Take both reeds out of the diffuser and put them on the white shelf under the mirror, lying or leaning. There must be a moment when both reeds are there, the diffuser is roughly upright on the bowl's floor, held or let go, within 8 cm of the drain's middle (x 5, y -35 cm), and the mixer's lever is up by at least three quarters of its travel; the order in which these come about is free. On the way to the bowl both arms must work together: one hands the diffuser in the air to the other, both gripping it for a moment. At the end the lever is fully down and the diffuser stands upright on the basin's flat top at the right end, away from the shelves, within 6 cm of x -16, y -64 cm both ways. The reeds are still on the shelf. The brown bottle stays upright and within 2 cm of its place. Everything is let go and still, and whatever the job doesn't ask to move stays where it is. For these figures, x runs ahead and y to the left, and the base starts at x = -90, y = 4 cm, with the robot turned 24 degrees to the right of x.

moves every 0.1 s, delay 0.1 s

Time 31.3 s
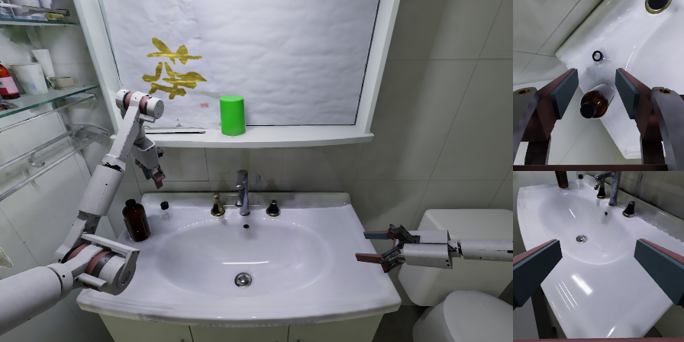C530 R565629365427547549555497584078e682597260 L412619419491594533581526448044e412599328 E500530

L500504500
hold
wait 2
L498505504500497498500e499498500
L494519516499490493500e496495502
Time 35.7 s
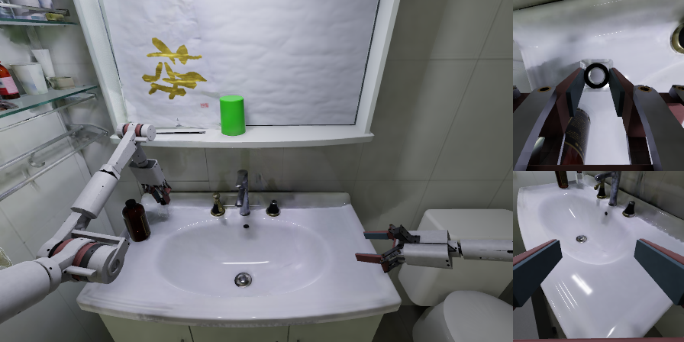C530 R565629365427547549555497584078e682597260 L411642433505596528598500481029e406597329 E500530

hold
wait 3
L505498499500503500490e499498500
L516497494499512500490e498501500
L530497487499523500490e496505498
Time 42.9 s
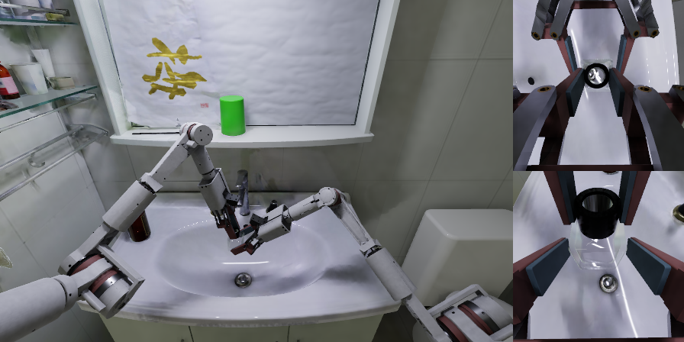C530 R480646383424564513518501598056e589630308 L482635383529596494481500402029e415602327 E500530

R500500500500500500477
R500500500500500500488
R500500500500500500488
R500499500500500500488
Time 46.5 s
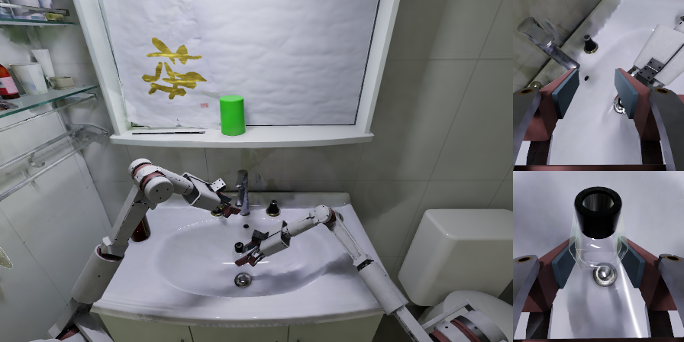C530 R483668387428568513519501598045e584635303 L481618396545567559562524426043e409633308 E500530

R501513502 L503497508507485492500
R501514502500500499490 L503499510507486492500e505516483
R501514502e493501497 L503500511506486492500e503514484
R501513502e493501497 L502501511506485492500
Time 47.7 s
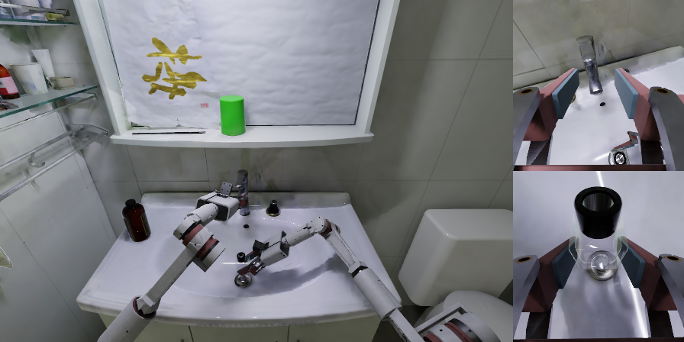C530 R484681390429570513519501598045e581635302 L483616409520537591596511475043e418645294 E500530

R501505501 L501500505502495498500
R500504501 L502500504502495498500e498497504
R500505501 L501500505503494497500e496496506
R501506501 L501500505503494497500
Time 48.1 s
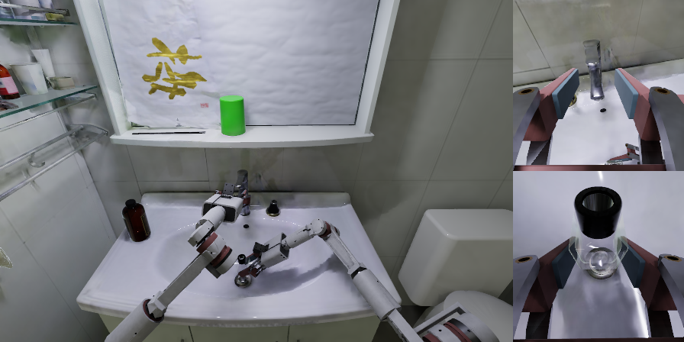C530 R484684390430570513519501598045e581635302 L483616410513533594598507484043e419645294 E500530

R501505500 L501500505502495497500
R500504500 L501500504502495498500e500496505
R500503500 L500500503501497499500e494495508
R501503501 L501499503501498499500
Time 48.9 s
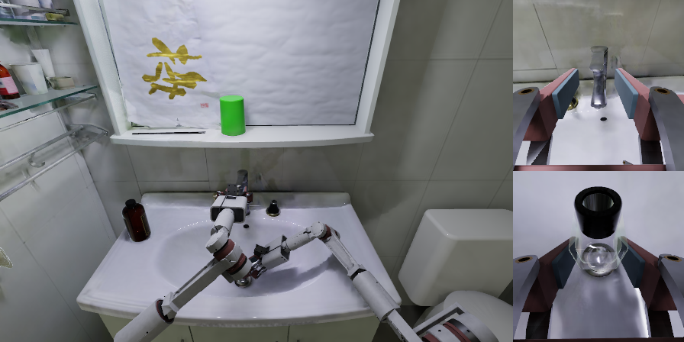C530 R485687391430570513519501598045e581635302 L484616413504527596600501495043e420644295 E500530

R501503501 L500499503501497499500
R501502500 L501499502
R500502500e495501497 L501499502
R501504500e495501497 L500499501501499500500
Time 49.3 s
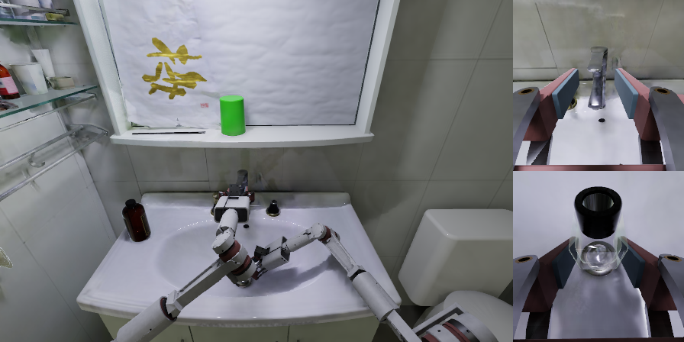C530 R486688391430570513519500598045e580636302 L484616414502527596600500497043e420643297 E500530

R500503500 L500500501
Le495497504
Le494497505
hold
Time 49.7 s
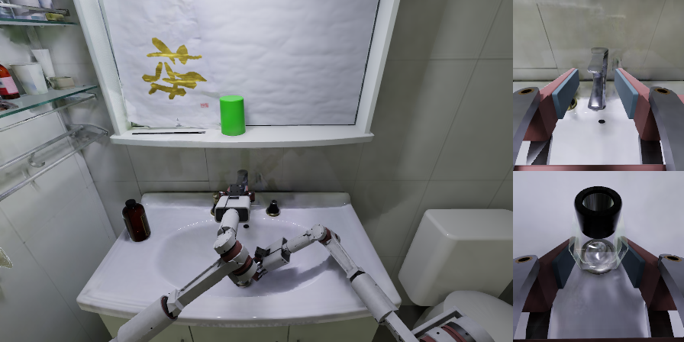C530 R486690391430570513519501598045e579636301 L484615414501526597600500499043e420642297 E500530

hold
hold
hold
hold
hold
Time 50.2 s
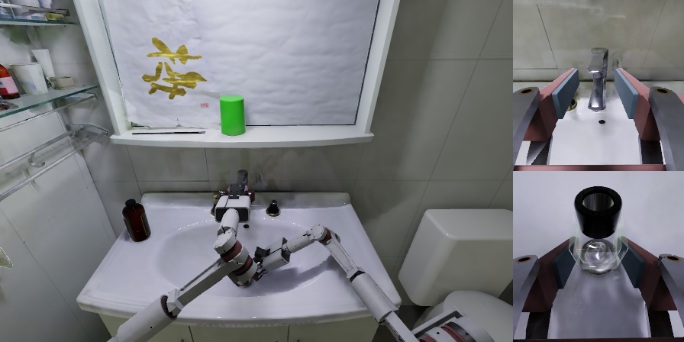C530 R486690391430570513519501598045e579636301 L484615414501526597600500499043e419642298 E500530

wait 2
R502500500 L500500502500500499495
R504501500 L499501505500500499495
R506501500 L499501509
R509502500 L499502512
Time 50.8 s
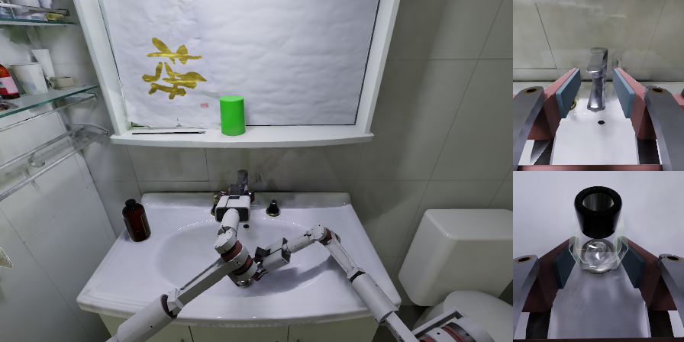C530 R486690391430570513519501598045e580636301 L484616416502526597600499498039e419641299 E500530

R510502501 L499502514
R510502501 L498503514
R510502500 L498502513
R511503500 L499501512e495492509
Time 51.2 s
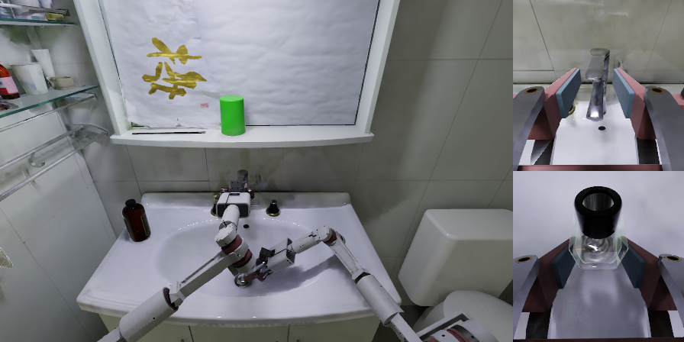C530 R491691391430570513518501598045e582637300 L484617421502526597600499498039e419639301 E500530

R510503501 L500500509e495492509
R509502501 L499499506
R506502500 L500500503500500501476
R503503500 L500499501500500500476
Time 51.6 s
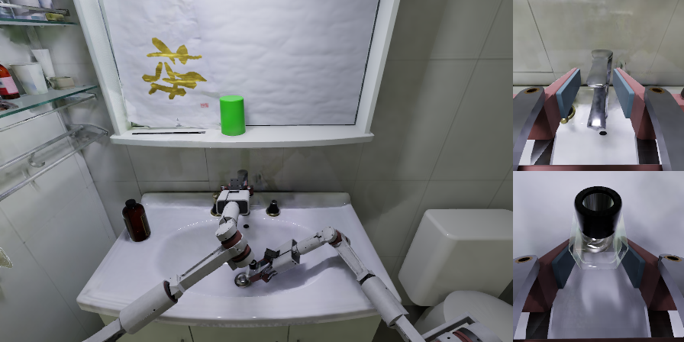C530 R494692391430570513519501598045e584638300 L483618425501526597600500499030e418638303 E500530

R502504500 L500499500500500500485
R501503500 L500500500500500500492
R500503500 L500500500499500500492
R500503500 L500499500499500500492
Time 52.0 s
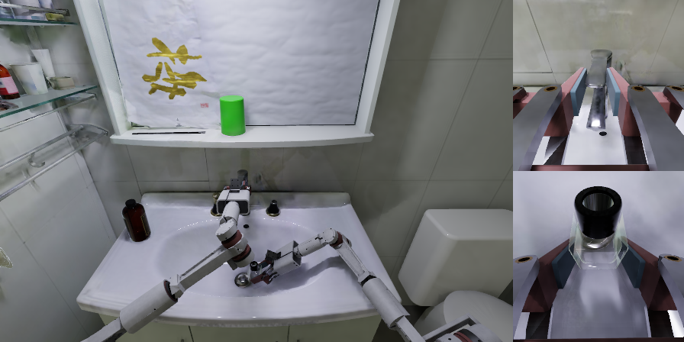C530 R495694391430570513518501598045e584638300 L483618425502526597600500499023e418637304 E500530

R501503500 L500495502496500500490
R501503500 L500494503492500500490e504483515
R500502500 L501492502492500500490e502482517
R500502500 L500492503494500500490
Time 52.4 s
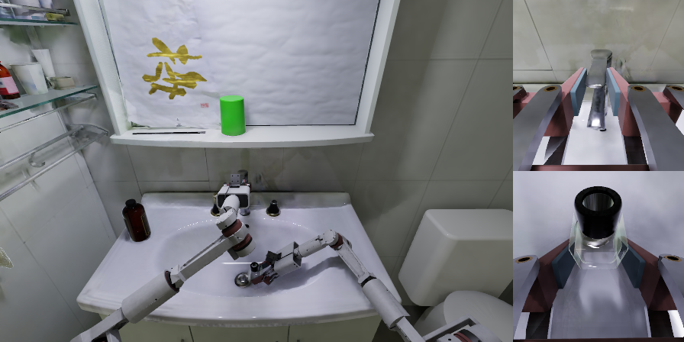C530 R495695391430570512519501598045e584638299 L483616425501535594600500499023e419633307 E500530

L500493503494500500490
R500501500 L500493503494500500490
L500493503495500500490e498482515
R501501500 L500495502495500500490e495481515
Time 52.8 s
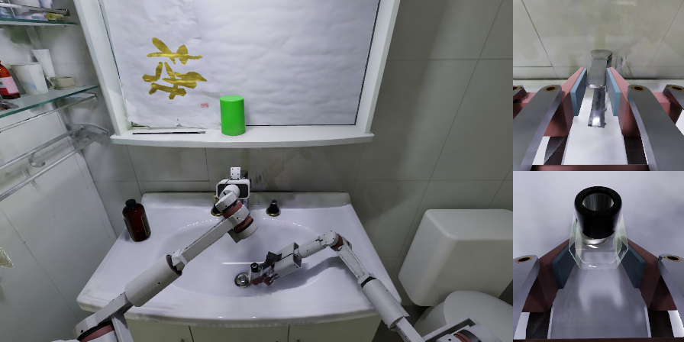C530 R495696391430570513518501598045e584638299 L483615426501543590600500499023e421628312 E500530

L499494502497500500490
L500495502497500500490
R500500500 L501496502496500500490
L500495503495500500490e497482512
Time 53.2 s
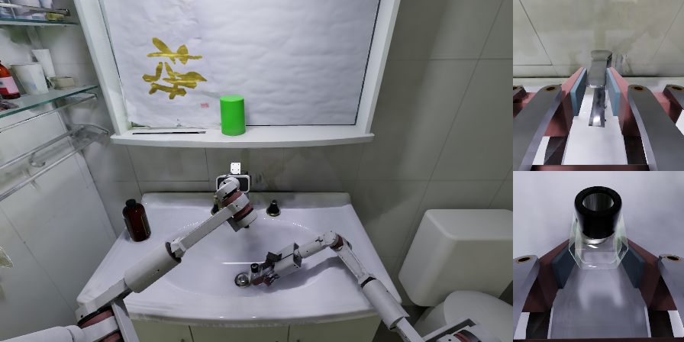C530 R495696391430570513518501598045e584638299 L484614426501548588600501498023e420622316 E500530

R500501500 L500495503495500499490e495480514
L499494503496500499490
R500501500 L500495503496500500490
L500496502496499500490
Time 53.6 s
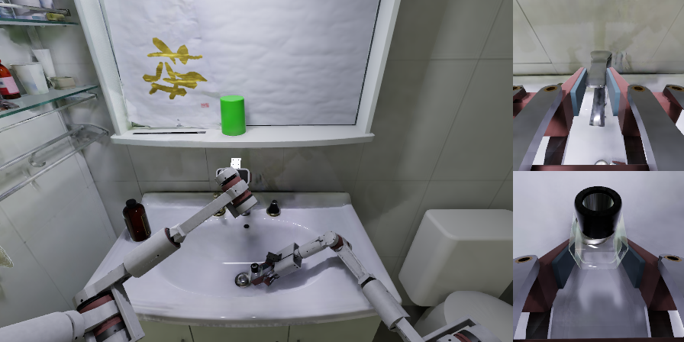C530 R495696391430570513519501598045e584638299 L484612427501554584600501498023e420616320 E500530

L501496502496499499490e497483510
L501496502496500499490e494481511
R500501500 L499495503497500499490
L500497501
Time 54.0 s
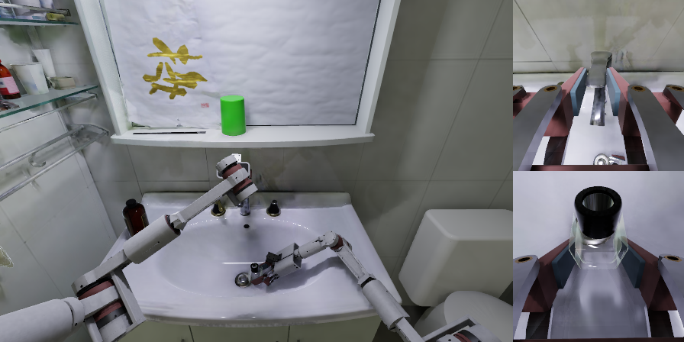C530 R495696391429570513519501598045e584638299 L484611428501559581600501498023e420611323 E500530

hold
hold
hold
L500501498503499499490
L500503497507499499490
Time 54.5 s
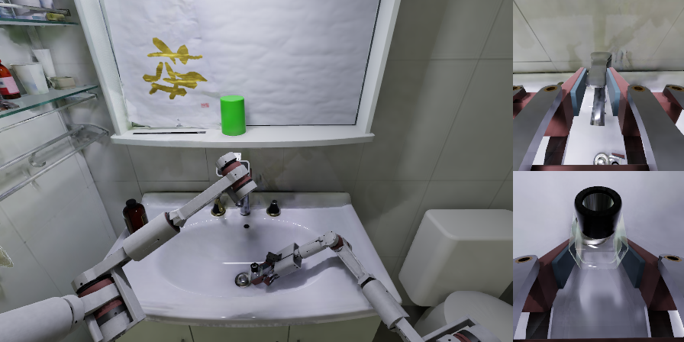C530 R495696391429570513519501598045e584638299 L484611428501557582600501498023e419613322 E500530

L500508495511499499490
L500511493514500499490
L500513492514500499490
L500515492514500500490
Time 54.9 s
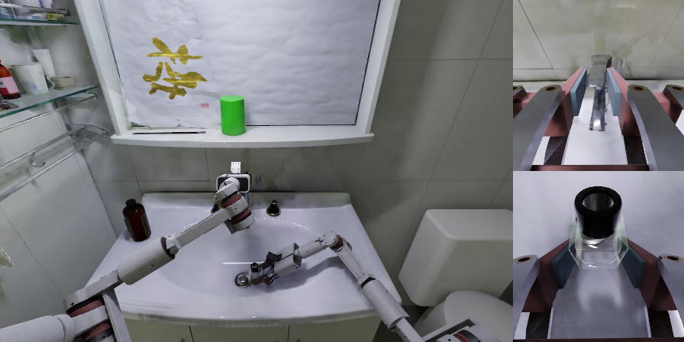C530 R495696391429570513519501598045e584638299 L484614426502539592600500498023e414623316 E500530

L499514494513500500490e497535472
L499514495512500499490e502535470
L499515495509499499490
L499513496508499499490
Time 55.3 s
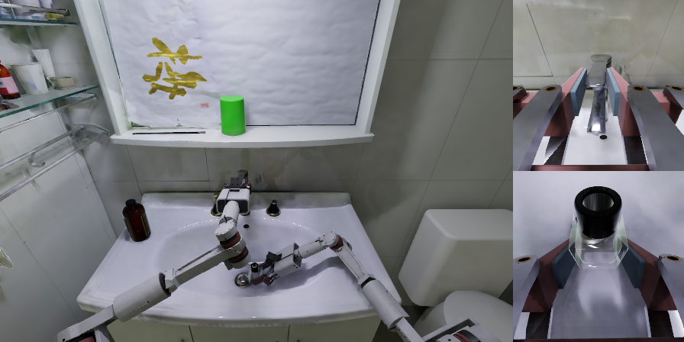C530 R495696392429570513519501598045e584638299 L483617425502520598600499498023e412635307 E500530

L500509498507500500490e504517481
L500507499505500500490e508517480
L499507499
L500504499
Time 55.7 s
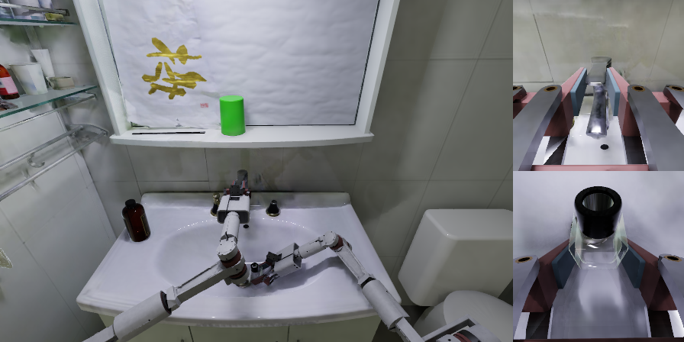C530 R495696392429570513519501598045e584638299 L483617424502511599600501498023e412640301 E500530

L500503499499500499523
L500503499499500499523
L500502500499500500518
hold
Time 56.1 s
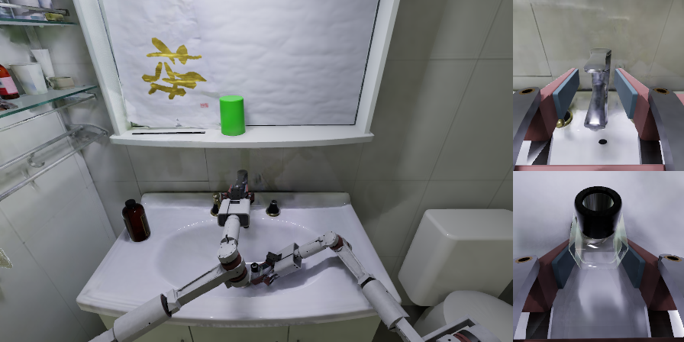C530 R495696392429570513519501598045e584638299 L483620424502513599600499498044e412641301 E500530

hold
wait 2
R500496500 L500499497
R500493500 L500498494
R500489500 L500497490
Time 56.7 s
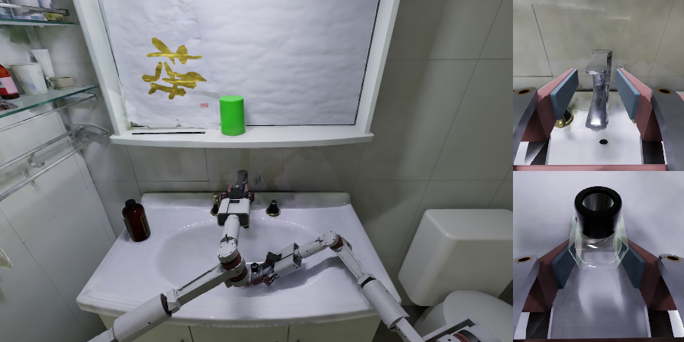C530 R495695391430570513519501598045e584638299 L483620423501513599600499499044e412641300 E500530

R500487500 L500496488e508510486
R501491501 L501497492e510510486
R501492500 L501499493
R501490500500500501490 L500497491
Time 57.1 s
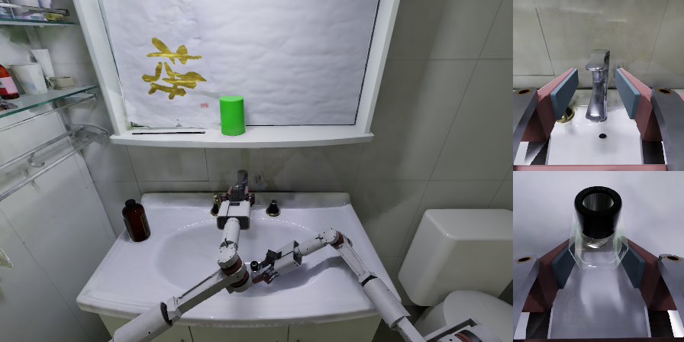C530 R495692390430570512518501598045e585638299 L483619419502513599600500498044e414644296 E500530

R500490500 L500496492
R501489500501500502490 L500493493
R502486500501500503490 L500490493e507503494
R503486499500500503490 L501488493e508503494
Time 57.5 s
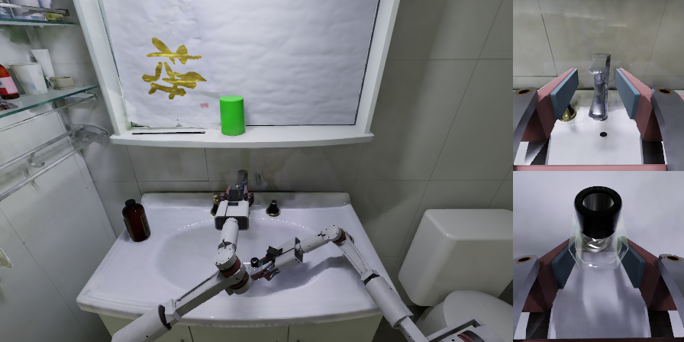C530 R495687391428568513518500598045e586639299 L483616416501513599600500498044e415645295 E500530

R502486499500500503490 L501489493
R501490500 L500492496
R501494500 L500496498
R500495500 L500498499
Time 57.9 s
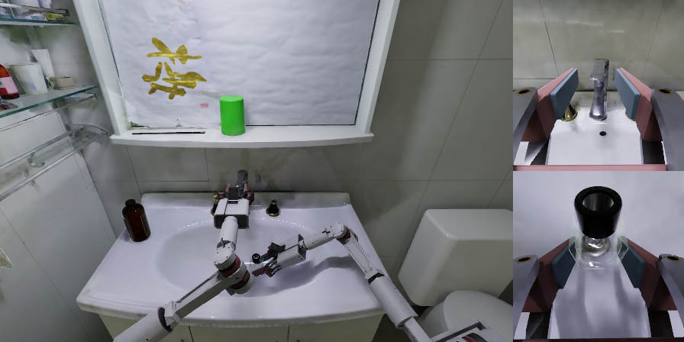C530 R496683390426566513518501598045e588639299 L483613414501513599600500499044e416645294 E500530

R500495500500500501490 L500498499
R500495500 L500498499
R501495500501500501490 L500497499
R501496500 L500498499
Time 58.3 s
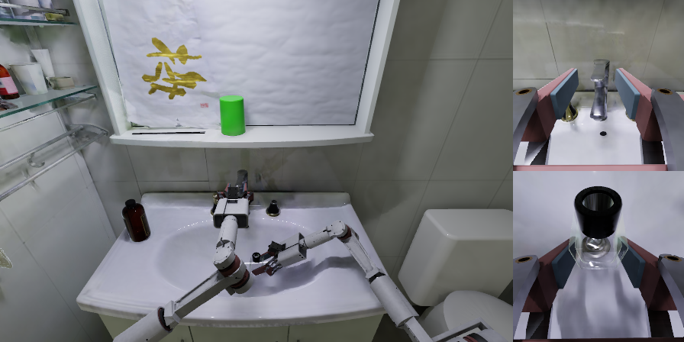C530 R496681390425565513518501598045e588639299 L483613414501513599600500499044e416645294 E500530

R501497500
R500497500
R500498500
hold
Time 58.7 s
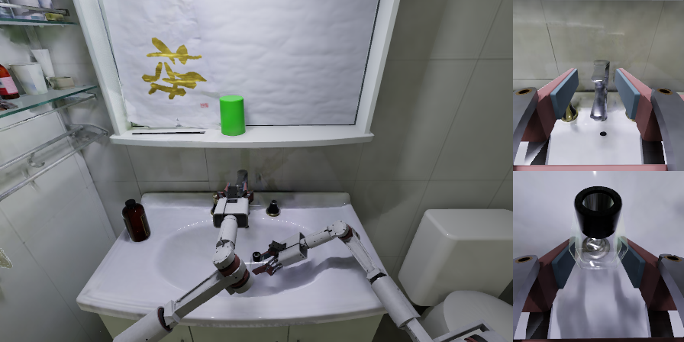C530 R496680390425565513518500598045e590639298 L483612414501513599600500499044e416645294 E500530

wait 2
R513492504499502501490e509499500
R544473512499506502490e531499500
R578454517499510503490e555498498
R594446512499511502490e567495495
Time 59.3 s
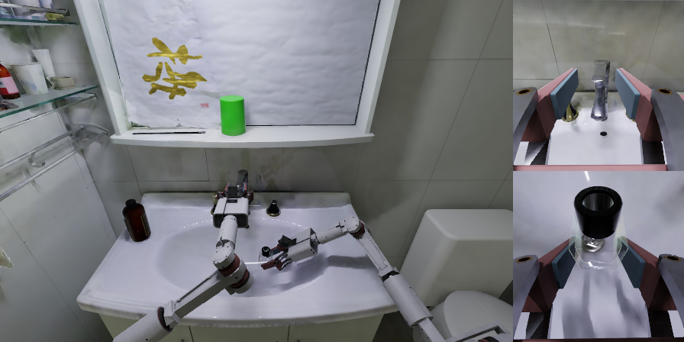C530 R513670393424563518526503597045e600639297 L483612414501513599600500499044e416645294 E500530

R587451503499509500490e562493492
R558467498500506499490e542494493
R524486499e518497496
R505497500
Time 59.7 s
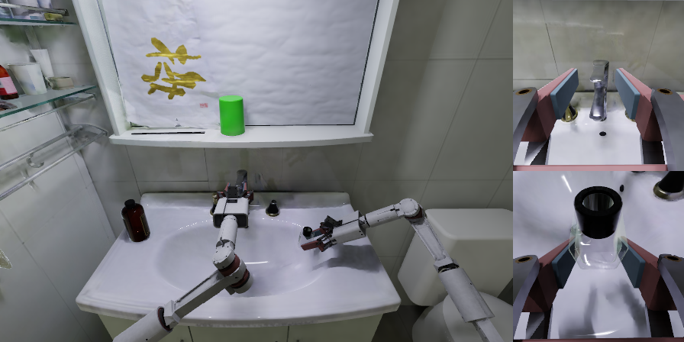C530 R539655394426563525535504594045e618637295 L483612414501513599600500499044e416645294 E500530

hold
hold
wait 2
R511500498500502500490e510502493
R540500490501507500490e534506476
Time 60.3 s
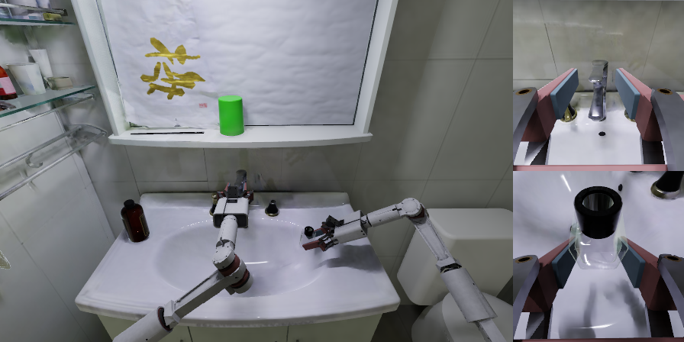C530 R539655393426563525535504594045e623638292 L482612414501513599600500499044e416645294 E500530

R568501479502511499490e559506455
R577502466502512497490e570501443
R565501460501510496490e564495444
R540501468500506497490e542493461
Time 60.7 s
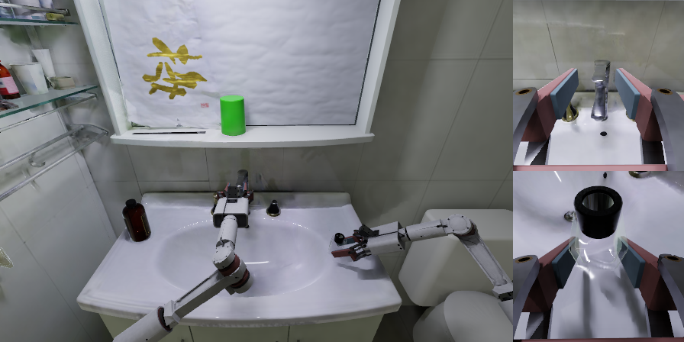C530 R566655380433564538550501587045e641639277 L483612414501513599600500499044e417645294 E500530

R516501486e517496484
R504501497
hold
hold
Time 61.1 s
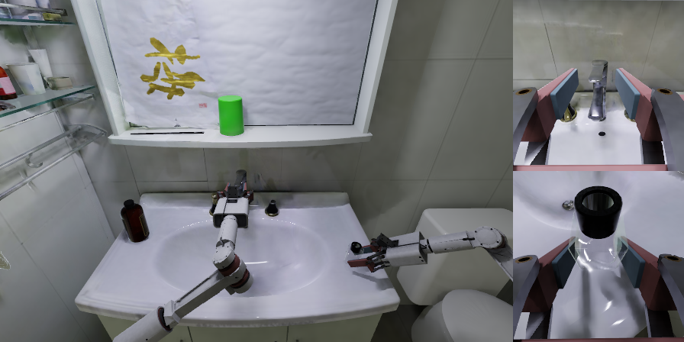C530 R570656377434565539552501586045e649637269 L483612414501513599600500499044e416645294 E500530

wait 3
R500501500
R500504500
R500505500
R500504500
R500504500
R500504500
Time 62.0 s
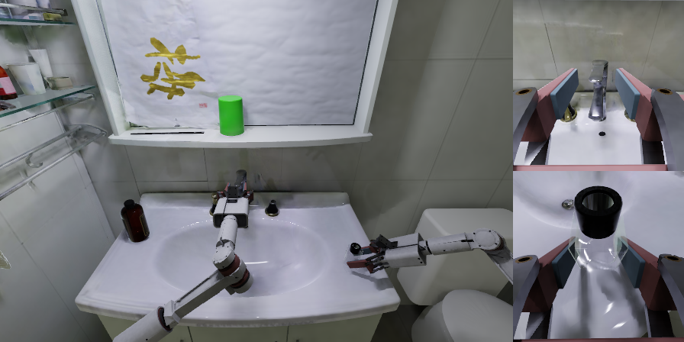C530 R570657377434565539552500586045e649638268 L483612414501513599600500499044e416645294 E500530

R500504499
R500504500
R500504500
R500502500
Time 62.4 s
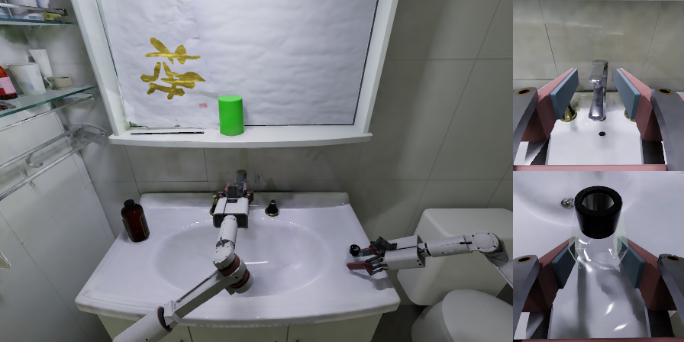C530 R570659377434565539552500586045e648638268 L483612414501513599600500499044e416645294 E500530

R500503500
R500504500
R500504499
R500503499
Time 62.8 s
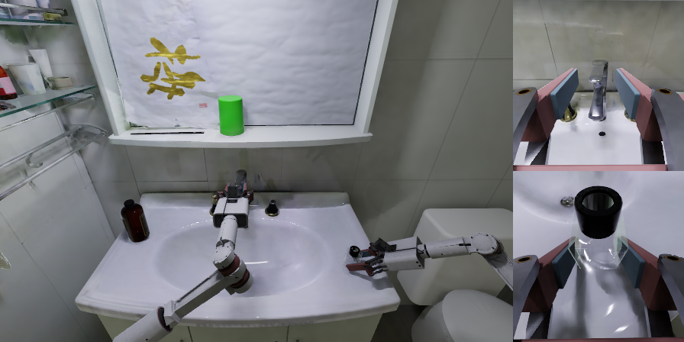C530 R570660377434565539551500586045e648639267 L483612414501513599600500499044e416645294 E500530

R500502500
R500502500
hold
hold
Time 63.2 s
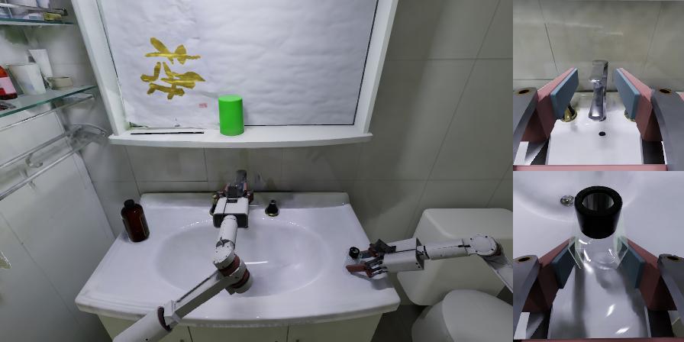C530 R570661377434565539551500586045e648639267 L483612414501513599600500499044e416645294 E500530

hold
hold
R500500500500500500526
R500500500500500500526
R500500500500500500521
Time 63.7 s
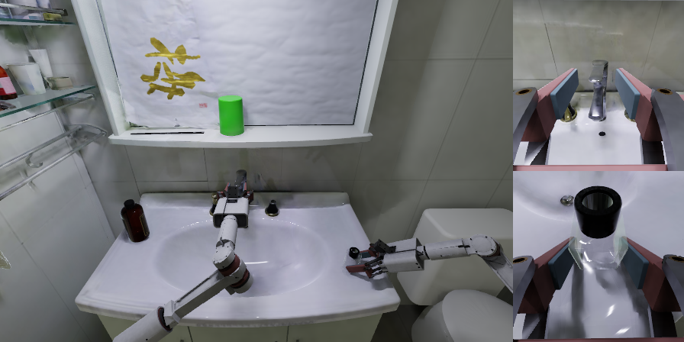C530 R570661377434565539551500586064e648639267 L483612414501513599600500499044e416645294 E500530

R500500500500500500506
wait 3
R502497499
R503495498
R505491497
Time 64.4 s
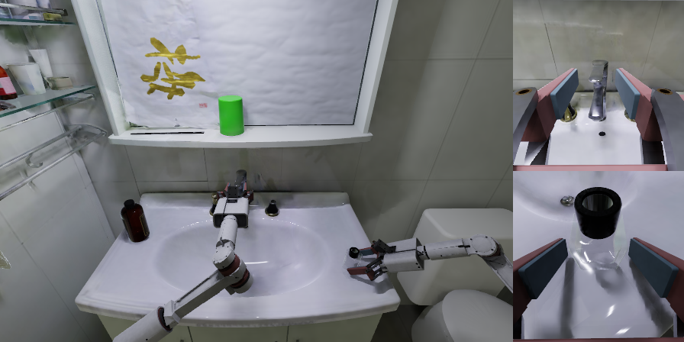C530 R570660377434564539551500586069e649639267 L483612414501513599600500499044e416645294 E500530

R508489496
R508489496
R508489496
R508489496
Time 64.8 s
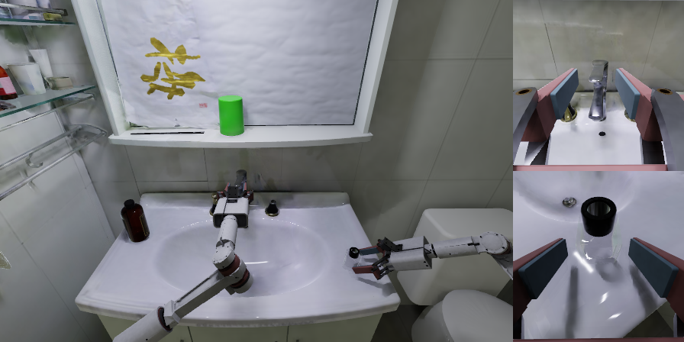C530 R573656374434565539551501586069e651637266 L483612414501513599600500499044e416645294 E500530

R509489496
R508489496
R508489496
R506491497
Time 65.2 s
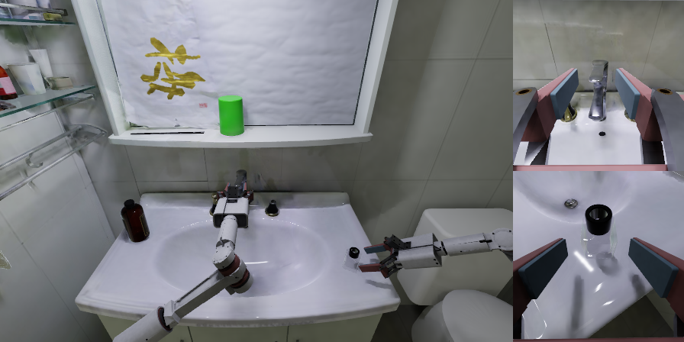C530 R576652372434564539551501586069e653636265 L483612414501513599600500499044e416645294 E500530

R505494498
R502497499
hold
hold
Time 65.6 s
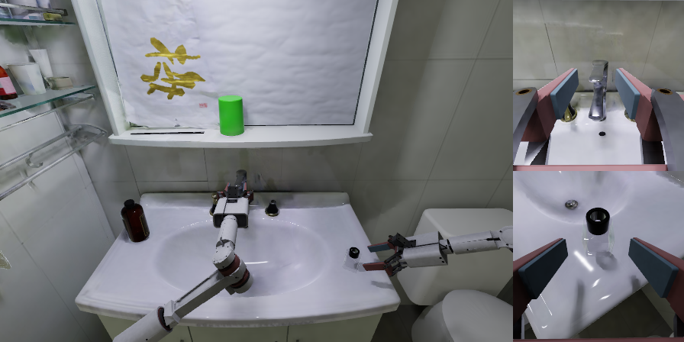C530 R577651372434564539552501586069e654635265 L483612414501513599600500499044e416645294 E500530

hold
hold
hold
hold
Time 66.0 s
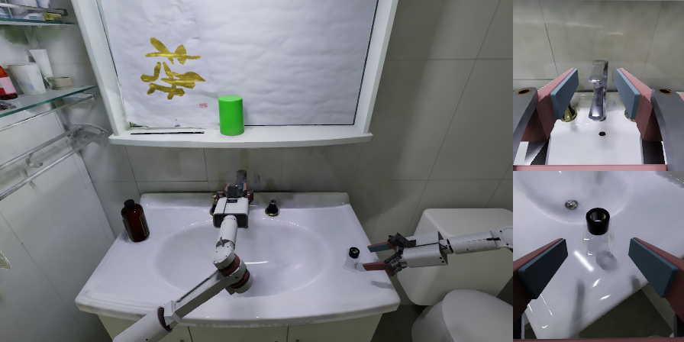C530 R577651372434564539552501586069e654635265 L483612414501513599600500499044e416645294 E500530

hold
hold
hold
hold
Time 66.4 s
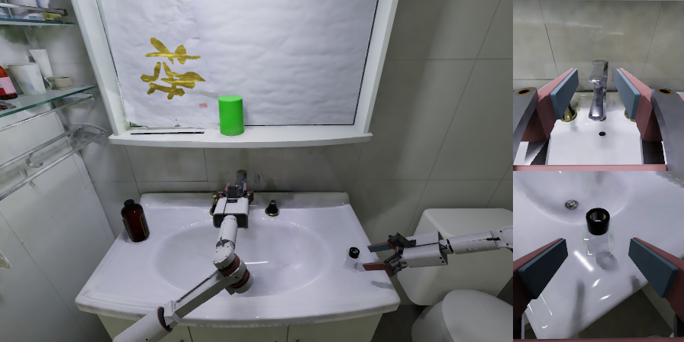C530 R577651372434564539552501586069e654635265 L483612414501513599600500499044e416645294 E500530

hold
hold
hold
hold
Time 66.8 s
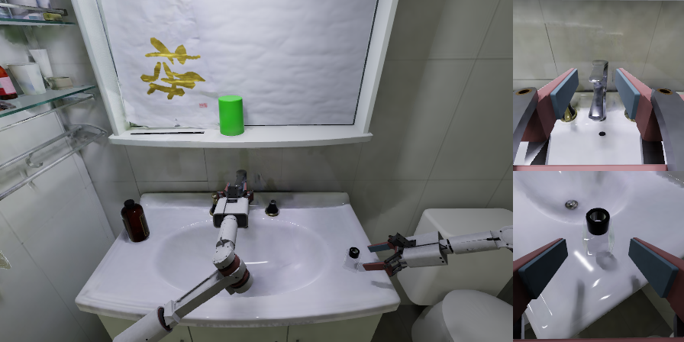C530 R577651372434564539552501586069e654635265 L483612414501513599600500499044e416645294 E500530

done
